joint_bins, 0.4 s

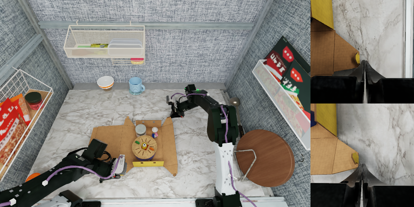R joints 7 137 109 -52 -51 -76, 474 -133 43, 3 79 -62, 100 -3 1, 0. L joints -28 63 23 -29 40 55, 129 142 38, -5 -70 -71, -100 3 5, 0. Camera -76 -17 806, 65 -2 -76, -2 -100 1

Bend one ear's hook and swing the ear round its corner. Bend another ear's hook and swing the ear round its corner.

133 115 115 135 129 136 0 124 137 144 123 125 123 0
